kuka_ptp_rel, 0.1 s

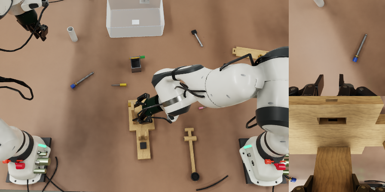R joints 93 22 -21 -132 135 150 31, 164 48 90, -6 74 -67, -100 -9 -2, 66. L joints -41 -25 25 -136 12 114 5, 426 446 332, 0 -1 -100, -42 -91 1, 30. Camera -239 -15 1154, 42 1 -91, 0 -100 -1

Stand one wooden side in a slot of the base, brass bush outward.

R: PTP_REL {A1 0.00, A2 -0.05, A3 0.04, A4 0.00, A5 -0.04, A6 0.07, A7 0.02}
R: GRIP(82.2)
L: GRIP(29.7)
